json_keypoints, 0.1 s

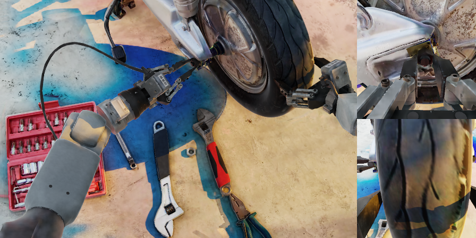R 532 -324 321, 84 34 -42, 37 -93 0, 95. L 629 -130 244, 45 -89 -7, -85 -40 -33, 18. Camera 103 12 1191, 38 -8 -92, -20 -98 0
{"right": {"points": [431.4, -364.9, 371.3, 511.0, -271.1, 320.7, 553.9, -377.5, 321.2]}, "left": {"points": [575.0, -23.4, 251.8, 612.4, -138.1, 237.5, 644.8, -122.8, 250.0]}}

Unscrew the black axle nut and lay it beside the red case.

{"right": {"points": [431.5, -365.1, 371.3, 513.4, -277.3, 320.8, 551.5, -371.3, 321.2]}, "left": {"points": [575.1, -23.4, 251.9, 620.0, -134.6, 240.8, 637.2, -126.4, 246.7]}}
